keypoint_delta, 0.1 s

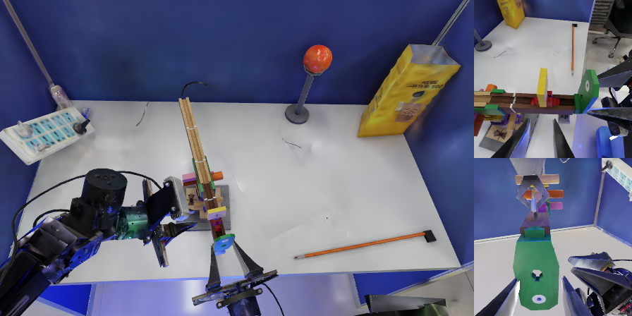R 31 633 195, -31 -6 95, -95 -2 -31, 40. L -42 596 241, 82 49 30, 32 3 -95, 19. Camera 853, 7 84 54, 100 -8 0

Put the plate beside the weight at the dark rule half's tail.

R496502499496501496516507506 L500500500501500496499500504
